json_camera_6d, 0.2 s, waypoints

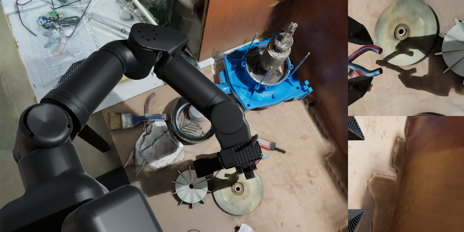R 426 404 804, 61 -37 70, 66 73 -18, 108. L 219 141 982, 27 22 94, -26 -92 29, 57. Camera 1064, 0 -26 -97
{"right": {"position": [0.426, 0.404, 0.804], "rotation": [0.446, -0.571, -0.690, 0.657, 0.732, -0.182], "gripper": 0.108}, "left": {"position": [0.219, 0.141, 0.982], "rotation": [-0.928, 0.320, 0.191, -0.259, -0.922, 0.287], "gripper": 0.057}}

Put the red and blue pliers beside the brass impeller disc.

{"right": {"position": [0.426, 0.404, 0.804], "rotation": [0.446, -0.571, -0.690, 0.657, 0.732, -0.182], "gripper": 0.108}, "left": {"position": [0.246, 0.163, 0.983], "rotation": [-0.932, 0.291, 0.216, -0.225, -0.932, 0.284], "gripper": 0.016}}
